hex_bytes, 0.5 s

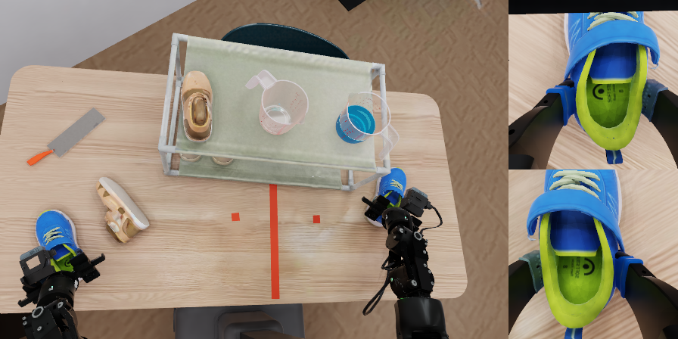R 478 825 152, 27 81 52, 86 4 -51, 52. L -261 822 15, -24 83 50, 85 -7 52, 52. Camera 864, 16 95 27, 99 -17 0

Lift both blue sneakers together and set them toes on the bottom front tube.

8487E86F28268037F4E4688287473A7F37FC7F5E3F
